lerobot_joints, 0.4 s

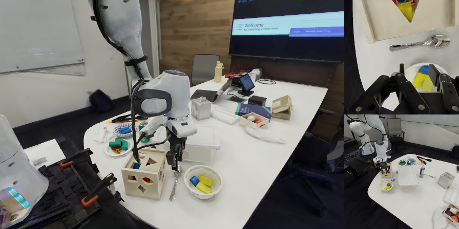R joints -13 30 -8 -139 14 167 35, 434 -189 142, -1 0 -100, 93 36 -1, 47. Camera 81 -513 586, 64 63 -44, 69 -72 -2
{"j1.pos": -12.6, "j2.pos": 29.5, "j3.pos": -8.3, "j4.pos": -138.8, "j5.pos": 13.8, "j6.pos": 167.3, "j7.pos": 34.8, "grip.pos": 54}

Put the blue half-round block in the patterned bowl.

{"j1.pos": -20.4, "j2.pos": 37.1, "j3.pos": -6.1, "j4.pos": -120.5, "j5.pos": 22.5, "j6.pos": 151.6, "j7.pos": 41.4, "grip.pos": 53}
